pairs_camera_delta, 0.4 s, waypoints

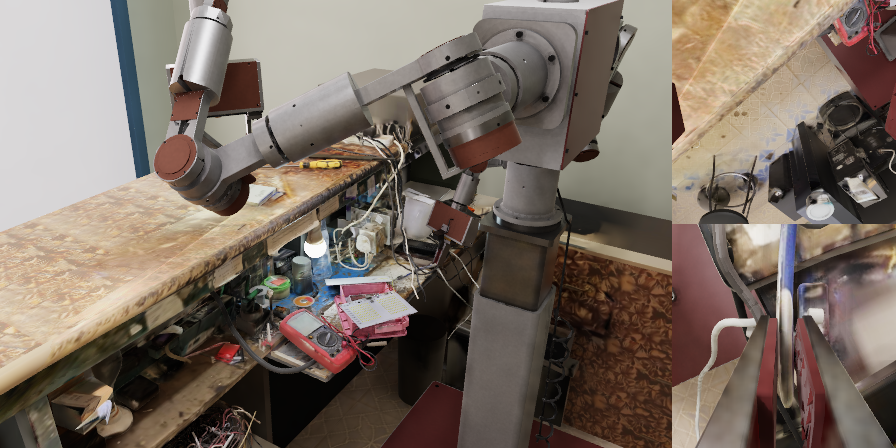R 295 104 1713, -32 93 20, -54 -35 77, 6. L -198 -122 1051, 4 92 38, 97 -14 22, 84. Camera 824, 0 -91 -42

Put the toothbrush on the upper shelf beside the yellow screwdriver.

R: position x=+9 y=-19 z=-5 rotation rx=+3.5 ry=+2.9 rz=-5.6 grip=-6 | L: position x=+0 y=+0 z=+0
